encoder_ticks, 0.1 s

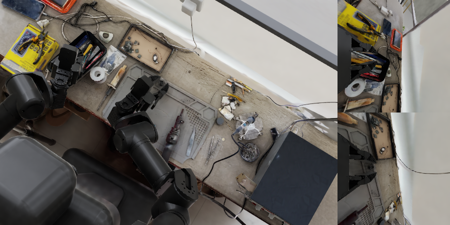R joints -30 -13 78 -75 -68 -9 -69, 462 -30 27, 75 -19 -63, -23 -97 1, 31. L joints 14 21 -12 -123 38 51 54, 398 278 89, 66 35 -67, 24 -94 -25, 25. Camera 219 -201 1363, 12 7 -99, 50 -87 0
1709,1903,2938,1194,1269,1949,1264,31,2210,2290,1915,645,2486,2631,2661,25

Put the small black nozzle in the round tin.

1709,1906,2936,1201,1268,1946,1271,32,2215,2288,1924,624,2498,2653,2674,26
